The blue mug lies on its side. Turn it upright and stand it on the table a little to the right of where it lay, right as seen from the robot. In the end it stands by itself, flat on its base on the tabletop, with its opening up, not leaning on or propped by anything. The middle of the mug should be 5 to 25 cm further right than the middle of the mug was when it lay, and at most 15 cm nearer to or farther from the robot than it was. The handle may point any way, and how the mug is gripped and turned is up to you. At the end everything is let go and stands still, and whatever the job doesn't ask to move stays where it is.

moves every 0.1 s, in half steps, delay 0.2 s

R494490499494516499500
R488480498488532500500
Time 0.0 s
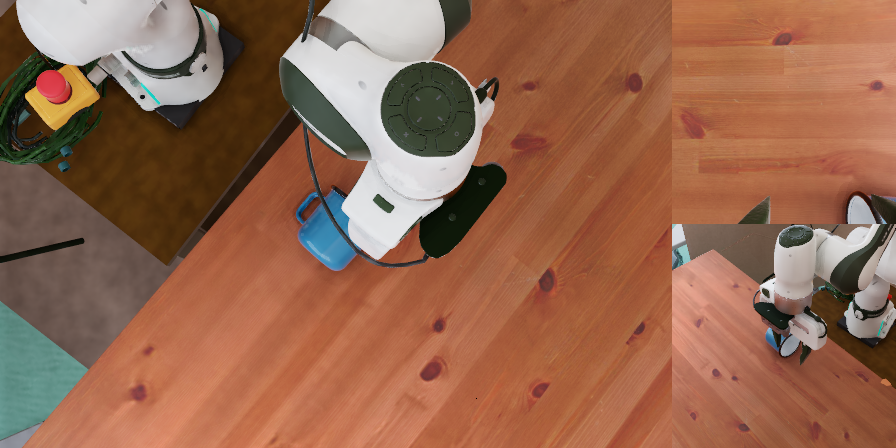C584 R526711280509600499438505422084e431605354

R478470501480548501500
R473470503478560501500
R472476500476564501500
R472482500477562503500
R472490500477562503500
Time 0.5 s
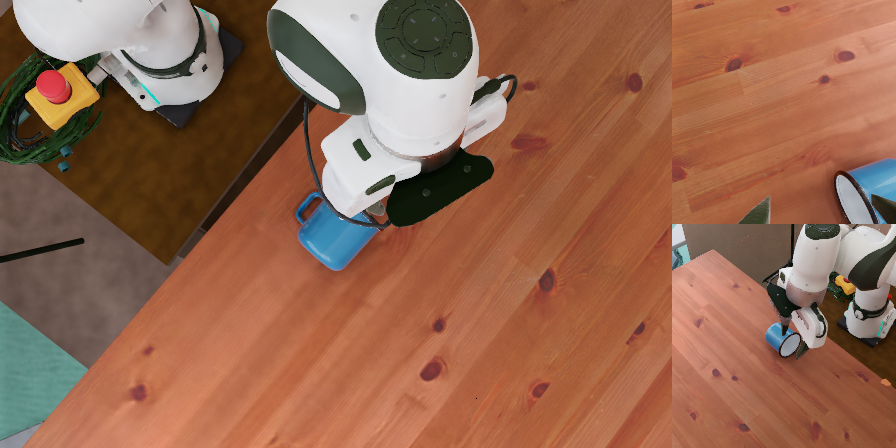C584 R521704280505598480409496458084e428608365

R472492498478562501500
R472498500476562501500
R472502500475564503500
R474506499475564503500
R476508497477562503500
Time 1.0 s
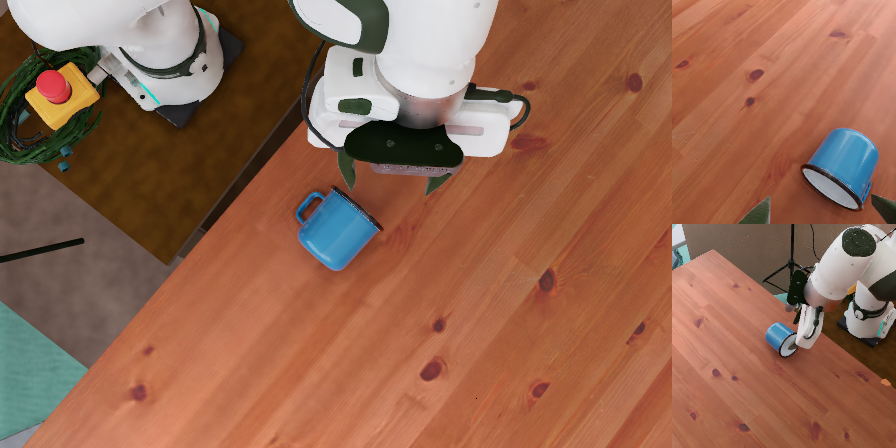C584 R514703280487592463402493517084e433613380

R478510495480556501500
R482512498482552502500
R488510498486538502500
R492508499490528503500
R498502500496514499500
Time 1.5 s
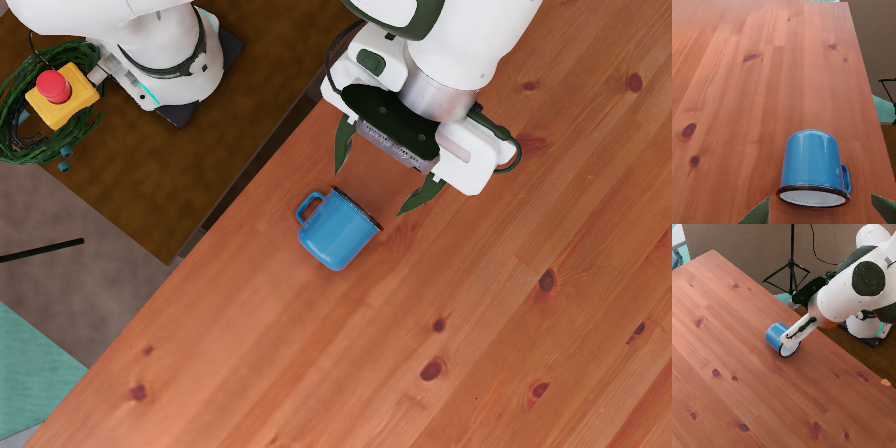C584 R509706280468585459420498559084e444616386

hold
hold
hold
hold
hold
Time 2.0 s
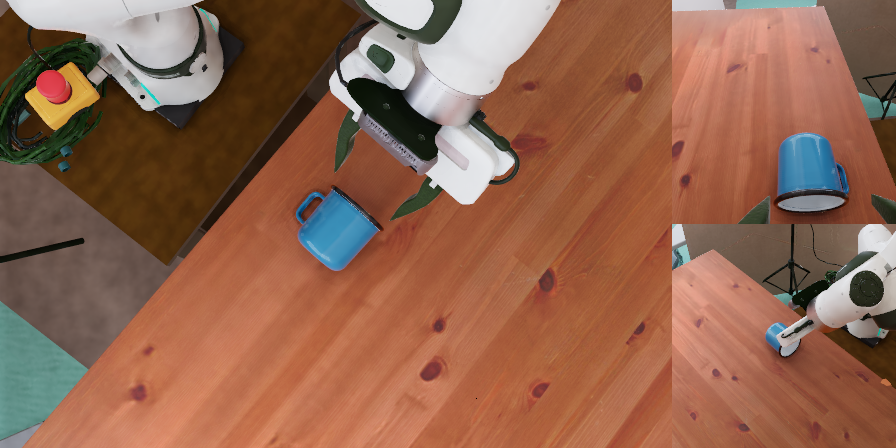C584 R508706280464584459425500566084e448617386

hold
R489520489
R477540477
R471562462
R471568460
R478562467
R480552471
R487534478e529502494
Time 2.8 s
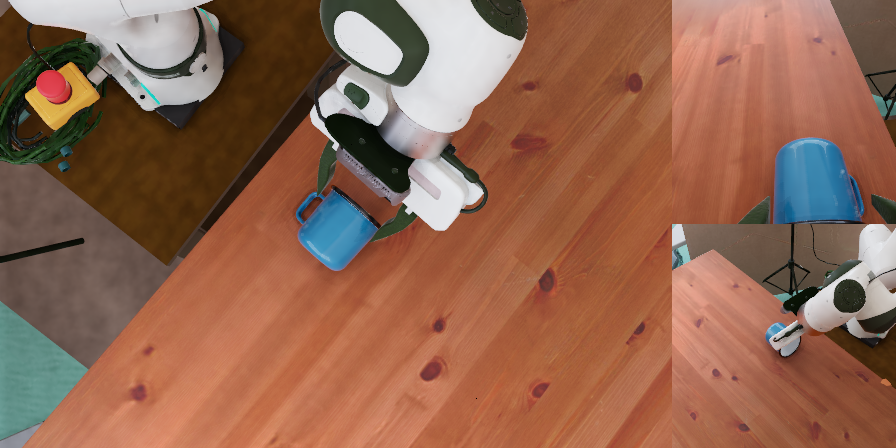C584 R501720273464584460425499566084e452615382

R490524485e526506499
R497514490
R497508494
R499504496
hold
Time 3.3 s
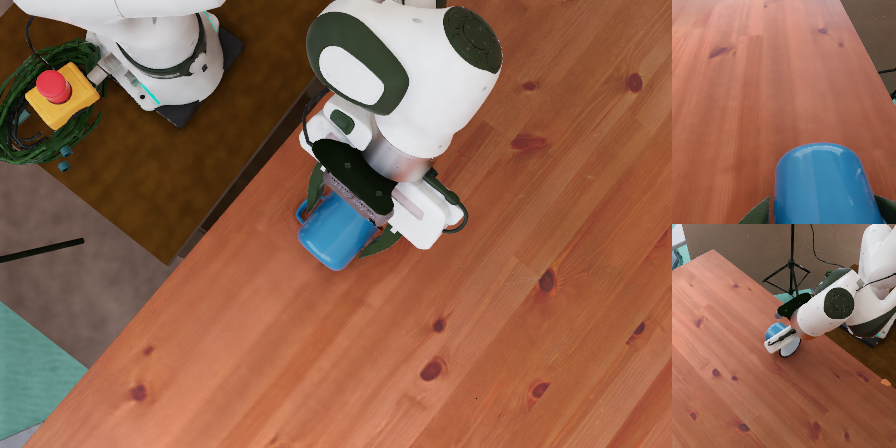C584 R499726270464584460425499566084e457615379

hold
hold
hold
hold
hold
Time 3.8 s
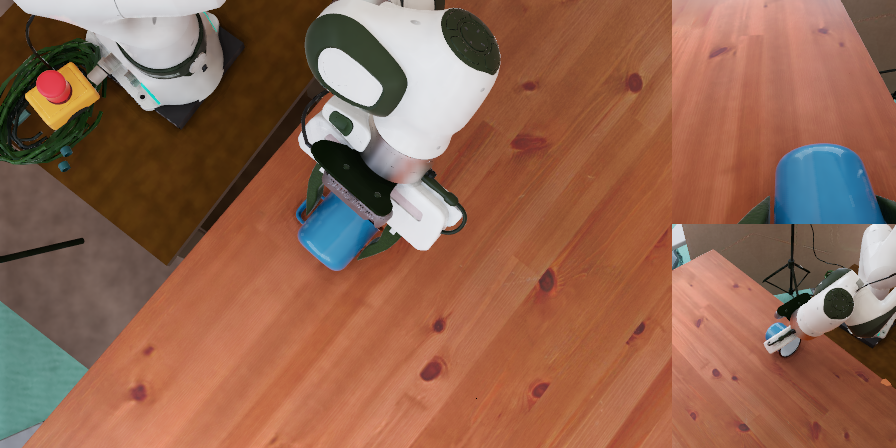C584 R499727270464584460425500566084e458615379

hold
R500500498500500500460
R500500500500500500460
R500500500500500500460
R500500500500500500460
R500500500500500500460
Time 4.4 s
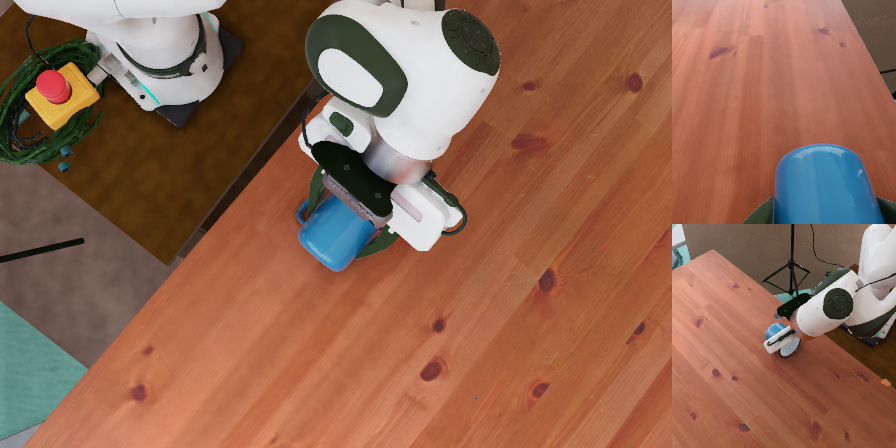C584 R499727269464584460425500566079e457615379

R496474497503500494490
R495450493508502489490
R488440486526504473490
R484452484540506459490
R478470471545508449490
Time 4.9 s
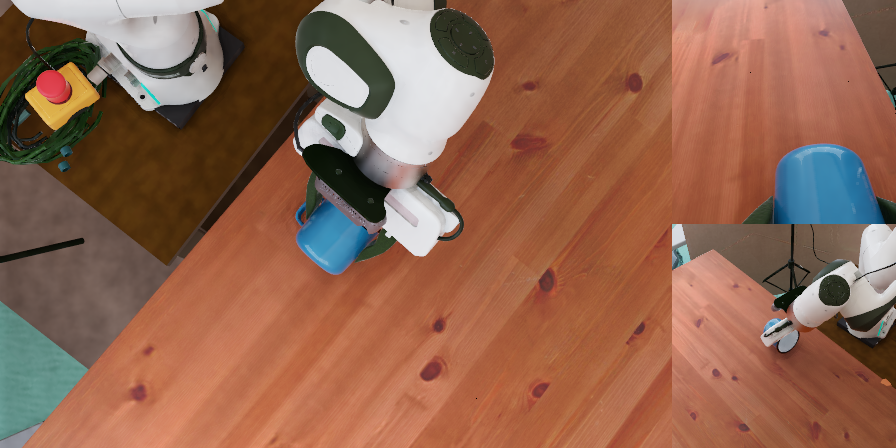C584 R498719268471589466427502568079e453613377

R476478469543508451490
R480488469542506453490
R478492465543506451490
R477504461543506451490
R477508459541506451490
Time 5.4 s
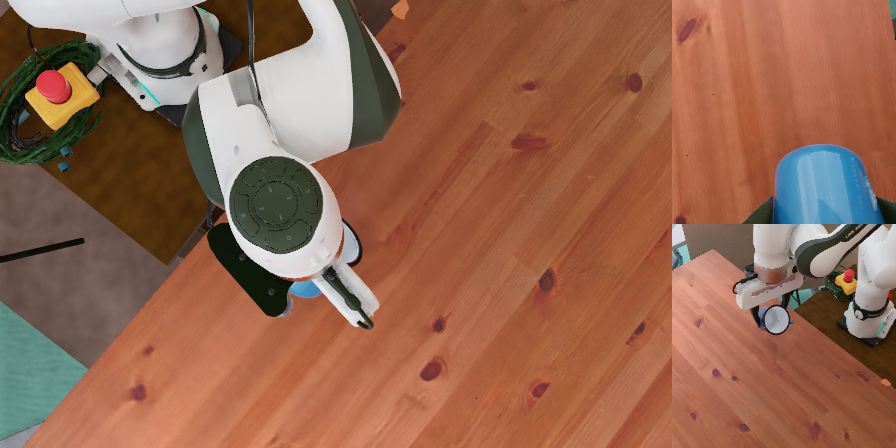C584 R492715260508600501434505575079e444607363

R479512461541508451490
R481514463541508449490
R486516470536506454490
R491514475532504458490
R500506486524504469490
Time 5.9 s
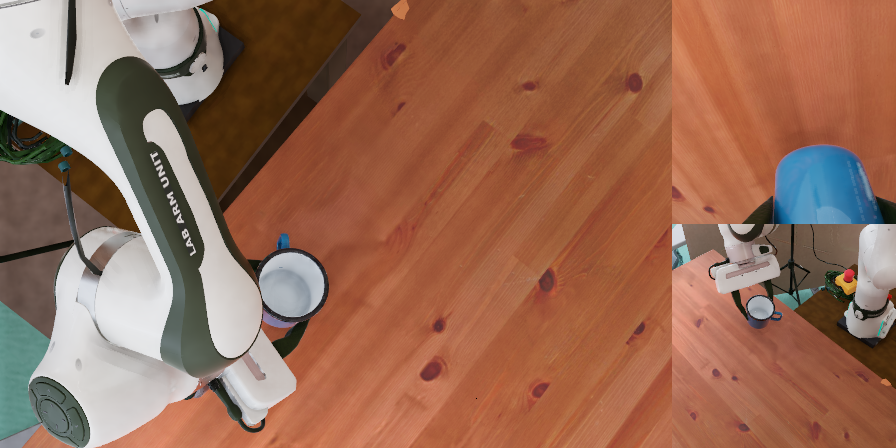C584 R484720250554576536443501582079e442604331

R499502490517504476490
R503496494508500489490
R504490499
R504492499
R504494503
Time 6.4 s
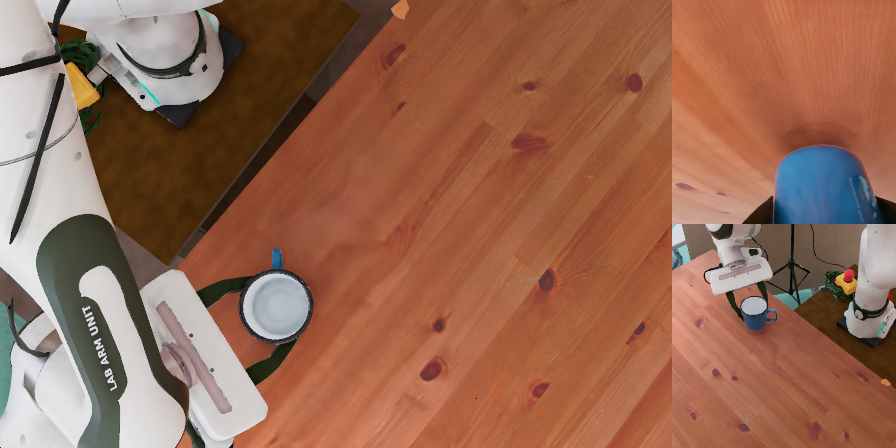C584 R483722247566561544445499583079e442608314

R502494502
R502494502
R502494500
hold
hold
hold
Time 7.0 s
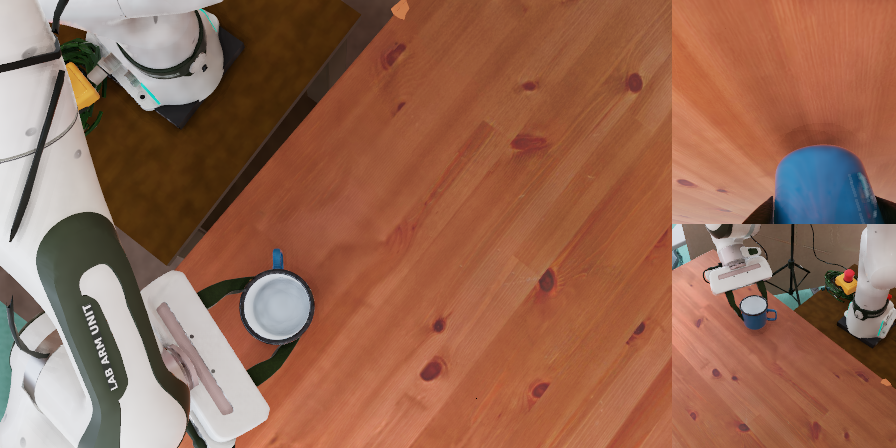C584 R484721248566561544444500583079e442608314

R500508500
R500518500
R500522500
R500522498
R502512498
R502510498
R502506498
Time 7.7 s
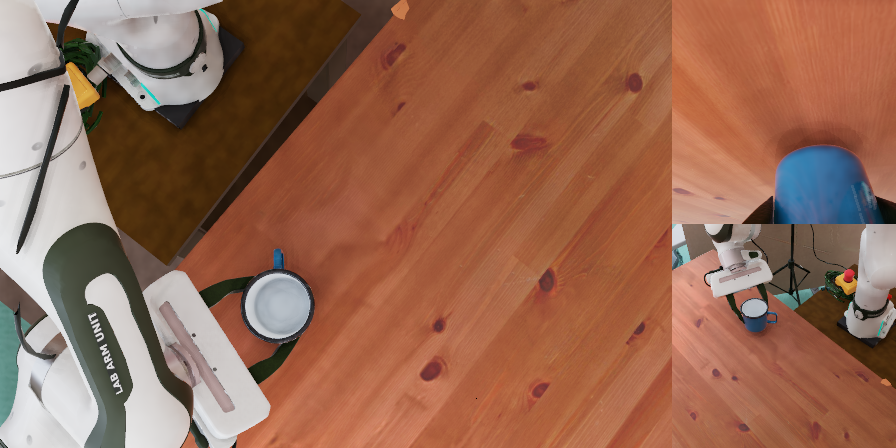C584 R484725248566561544444499583079e442608312

R500504498
hold
hold
R500502498498500500514
R500502500498500500505
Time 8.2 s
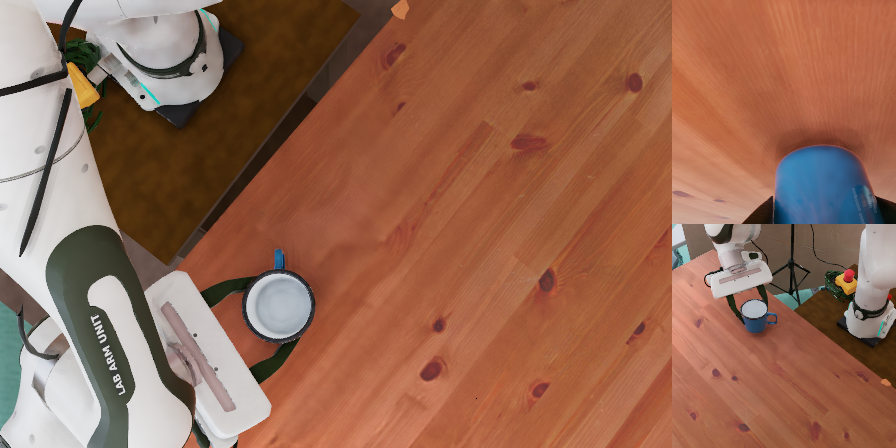C584 R484726248566561544444500583079e442608312

R500502500500502500505
hold
hold
hold
R492496497
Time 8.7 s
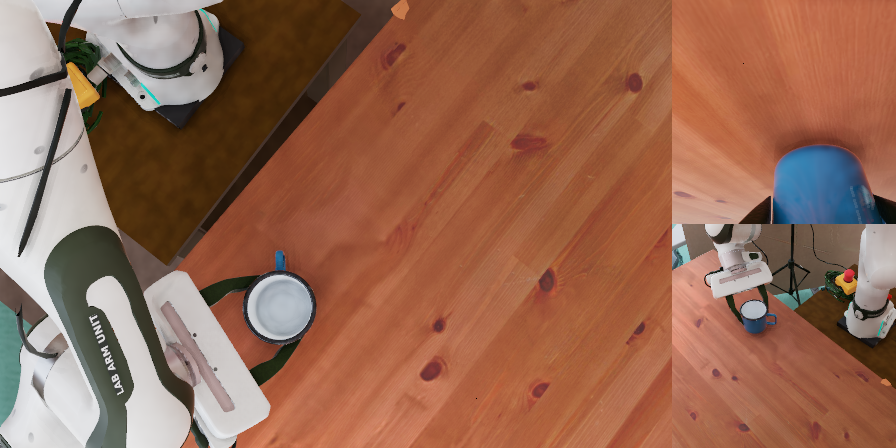C584 R484726248566561544445500583083e442608312

R485492492
R476484485
R472480482
R463474477
R455470472
R452460469
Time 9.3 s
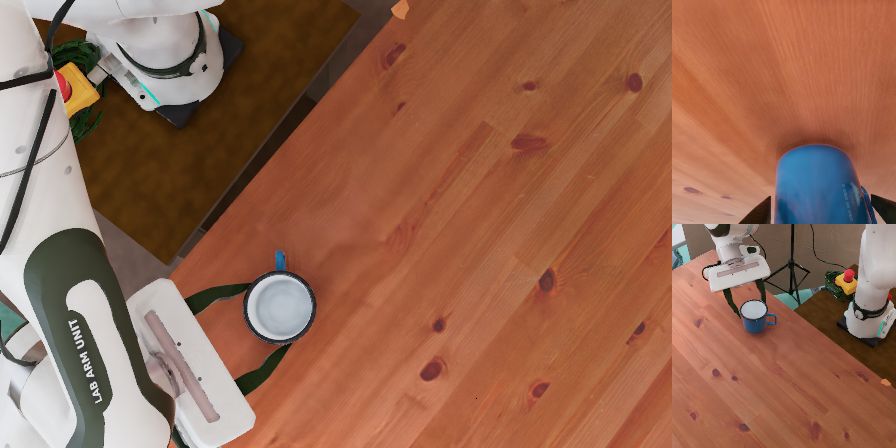C584 R478722244566561543445501584083e441608311

R455454472
R468458480
R478466485
R489486494
R496498499
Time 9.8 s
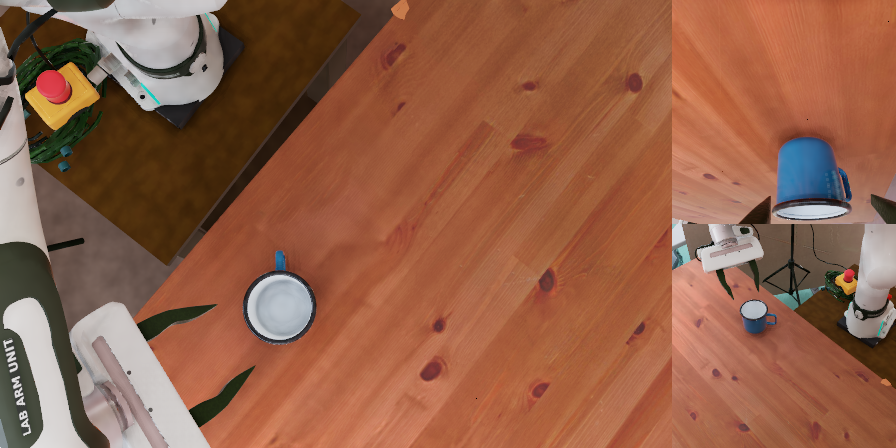C584 R469711237566561543445501584083e439609310

hold
hold
hold
hold
hold
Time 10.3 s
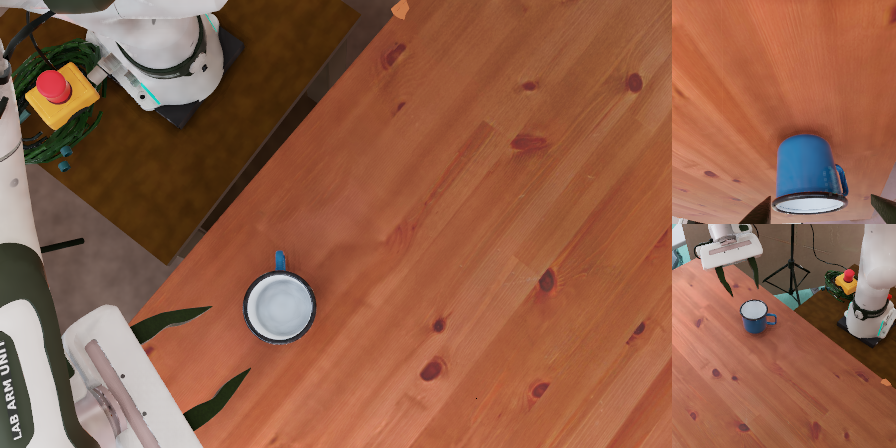C584 R468711237566561543445500584083e439609310

hold
hold
hold
hold
hold
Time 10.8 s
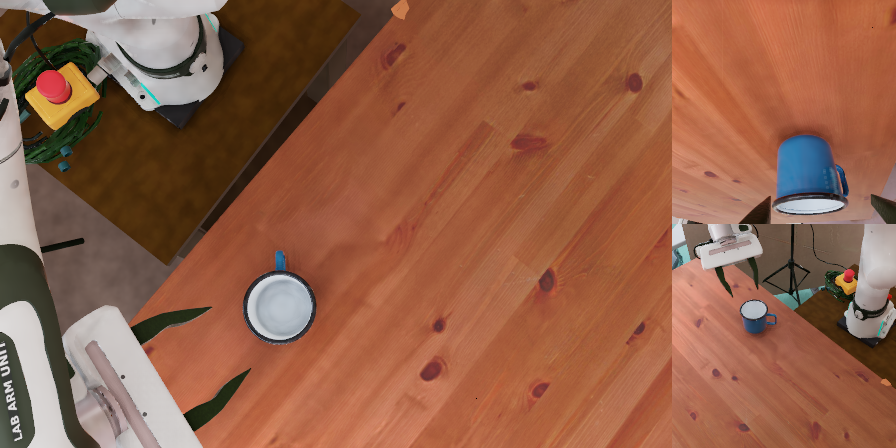C584 R468711237566561543445500584083e439609310

hold
hold
hold
hold
hold
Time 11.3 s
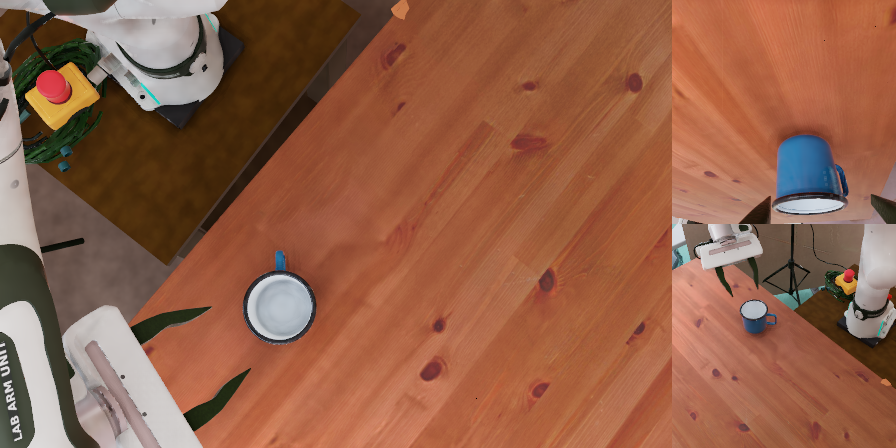C584 R468711237566561544445500584083e439609310

done
